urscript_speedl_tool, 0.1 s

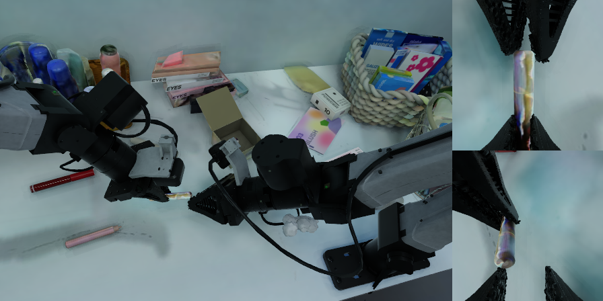R 20 520 252, -82 56 10, 47 55 69, 30. L -45 525 263, 64 76 -11, -14 -3 -99, 12. Camera 574, 11 81 57, 99 -13 0

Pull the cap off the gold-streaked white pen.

speedl(in_tool([-0.006, -0.005, 0.003, 0.00, 0.00, 0.00]), a=5) # right
rq_move(190) # right
speedl(in_tool([0.000, 0.000, 0.000, 0.00, 0.00, 0.00]), a=5) # left
rq_move(255) # left
